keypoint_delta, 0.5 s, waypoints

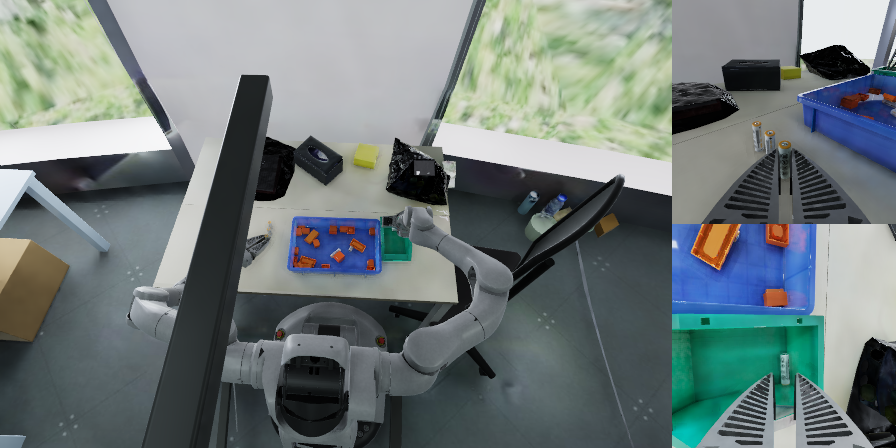R 270 1290 760, 1 91 41, 3 -41 91, 23. L -284 1328 728, 62 34 71, 75 0 -66, 13. Camera 1361, 0 86 52, 100 -1 0

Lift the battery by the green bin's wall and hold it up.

R498520505500503495499500503 L500504498492500508511500492
